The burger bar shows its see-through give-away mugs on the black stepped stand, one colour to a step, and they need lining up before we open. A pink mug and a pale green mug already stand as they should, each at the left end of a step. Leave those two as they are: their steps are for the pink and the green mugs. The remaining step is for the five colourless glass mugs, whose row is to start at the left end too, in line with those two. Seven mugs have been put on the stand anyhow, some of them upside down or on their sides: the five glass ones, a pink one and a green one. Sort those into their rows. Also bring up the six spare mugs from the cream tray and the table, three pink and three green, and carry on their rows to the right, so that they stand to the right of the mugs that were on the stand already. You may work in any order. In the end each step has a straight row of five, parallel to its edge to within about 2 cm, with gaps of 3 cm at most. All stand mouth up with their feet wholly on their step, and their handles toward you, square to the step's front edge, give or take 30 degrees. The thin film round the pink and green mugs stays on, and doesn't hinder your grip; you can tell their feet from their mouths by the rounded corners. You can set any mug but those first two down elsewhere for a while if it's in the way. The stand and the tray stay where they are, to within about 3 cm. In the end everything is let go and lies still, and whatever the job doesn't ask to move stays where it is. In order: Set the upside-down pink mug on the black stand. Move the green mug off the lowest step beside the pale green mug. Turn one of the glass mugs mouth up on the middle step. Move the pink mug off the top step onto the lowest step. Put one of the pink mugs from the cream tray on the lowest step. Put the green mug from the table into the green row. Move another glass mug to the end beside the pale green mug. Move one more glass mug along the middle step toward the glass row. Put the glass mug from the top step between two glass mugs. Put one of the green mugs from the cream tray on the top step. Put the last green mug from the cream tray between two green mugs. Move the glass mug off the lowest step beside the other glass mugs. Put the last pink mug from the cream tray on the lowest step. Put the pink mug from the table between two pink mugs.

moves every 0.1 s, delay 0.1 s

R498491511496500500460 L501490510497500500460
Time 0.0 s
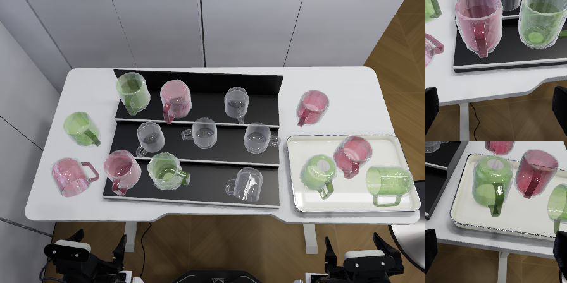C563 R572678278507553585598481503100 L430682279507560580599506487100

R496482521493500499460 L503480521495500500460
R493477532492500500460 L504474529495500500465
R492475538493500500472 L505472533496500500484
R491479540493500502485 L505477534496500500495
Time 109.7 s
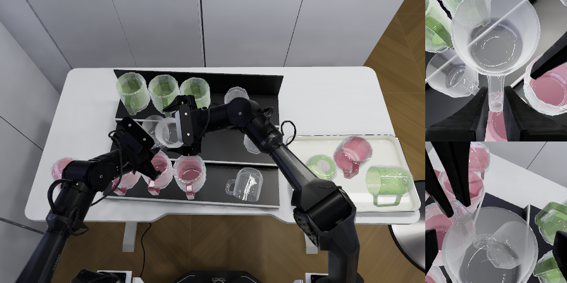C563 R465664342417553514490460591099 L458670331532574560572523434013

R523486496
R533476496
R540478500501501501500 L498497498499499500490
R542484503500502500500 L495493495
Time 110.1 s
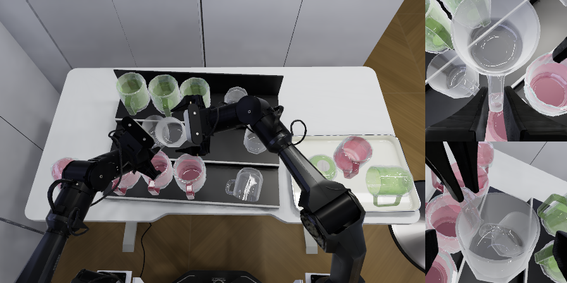C563 R472662341418555513489462592099 L458670331532573560572523434013

R542494506499502500500 L483487495495493499490
R542501507498503499500 L472483495491488499490
R542504507498504500500 L463487499488483498490
R541504506498505500500 L459493502486481498490
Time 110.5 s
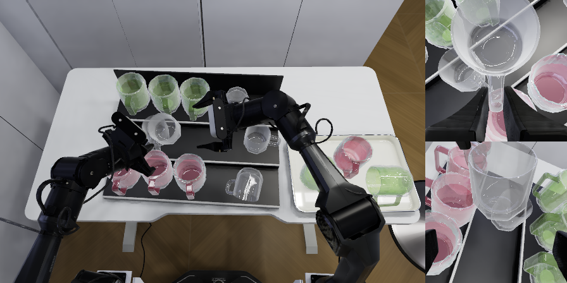C563 R488663344420557516493464593099 L452663331527575560578519441013

R541504505498507499500 L458504507485481498490
R541504504497508499500 L458512510485482499490
R541505503496511498500 L459518512486483499490
R542506503494513498500 L460520513487483499490
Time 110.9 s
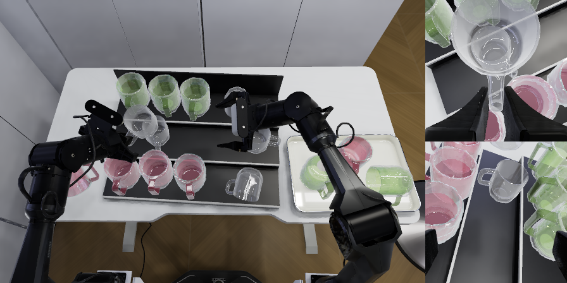C563 R500666345422559520500467595099 L441662334518581556588512454013

R542507504494515497500 L463523513487483498490
R543508505493516497500 L465526514488484498490
R543509506493516497500 L470532514488484498490
R543510508494516497500 L475536514489485498490
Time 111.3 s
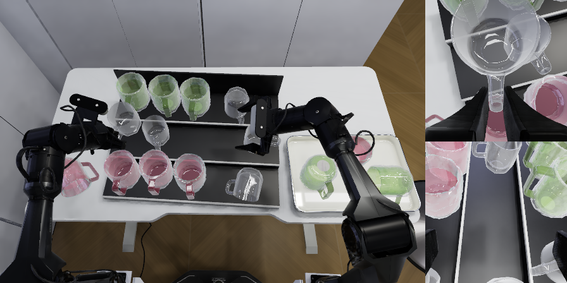C563 R515671346428565526514477596099 L429668341510587549596505472013

R542509508495514498500 L484538514490486499490
R540508508496512498500 L490538514492487499490
R535506507497510499500 L496536510493490499490
R531505505497508499500 L500535507494493500490
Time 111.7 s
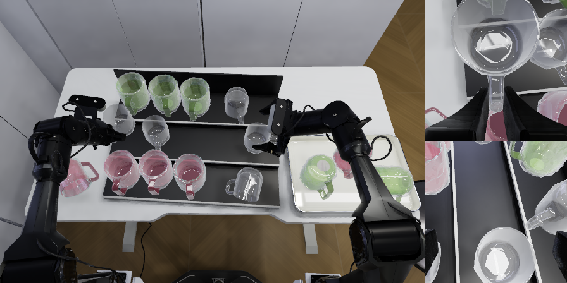C563 R526674348434568531526482595099 L426677346505589544599502484013

R525503503498506500500 L501531503494495500490
R521502502498505500500 L501527502495496501490
R516502500498504500500 L501524500495497501490
R513502499498503500500 L500522499496497501490
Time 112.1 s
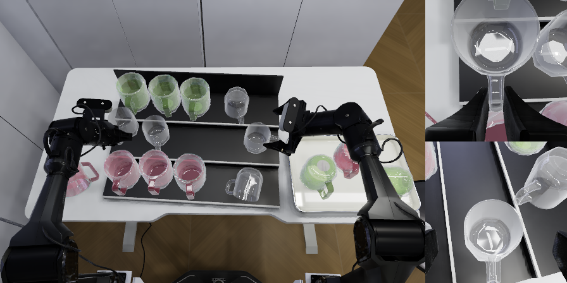C563 R535677350437569534533484593099 L428684348503591542599501490013

R511502499 L499520498496498501490
R510502499499502500500 L499519497496498501490
R509503500 L499519496496499501490
R509504500499502500500 L498519496496499501490
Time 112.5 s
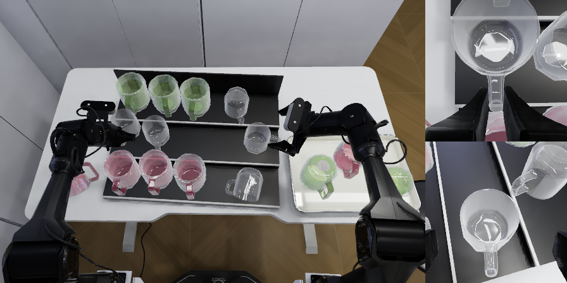C563 R537678350438570535535485592099 L428687349503591542600501492013

R507504501 L498519496496500501490
R505506502 L498519496496500501490
R503504502 L498516495496500501490
R503503502 L498513495496500501490
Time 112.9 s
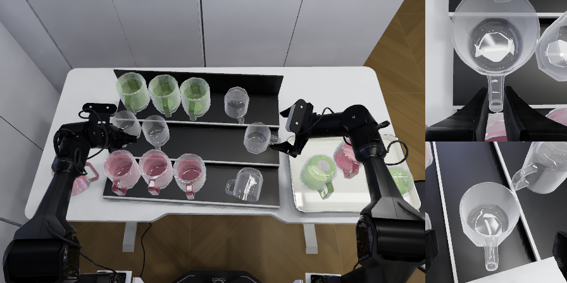C563 R539679349438571534535486593099 L428690349503591542600501492013

R502501502 L498511495496500501490
R502500502 L499511495496500501490
R502500502 L499511495496500501490
R502500502 L498511495496500501490
R502500502 L498509496497500501490
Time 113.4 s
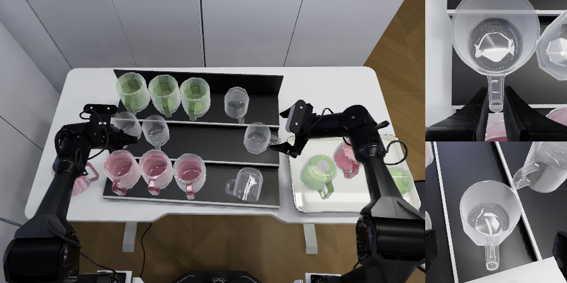C563 R539680349438571534535486593099 L428691349503591541600501492013

R501500502 L498505497
L499503498
L499503498
L499503498
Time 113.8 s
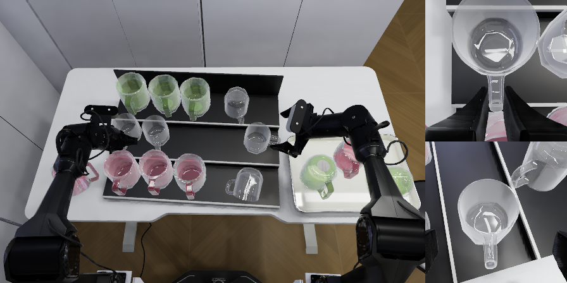C563 R539680350438571534536486592099 L428692349502592540600501492013

L500503498
L500503498
L500503498
L500502498
L500502498
L500502498
L500502498
L500502498
L500502498
L500502498
L500502498
L500502499
L500502499
hold
R493508502498499501500 L500501499499500500522
R485516504496498501500 L500501499499500500522
R478522505495496501500 L500501499499500500516
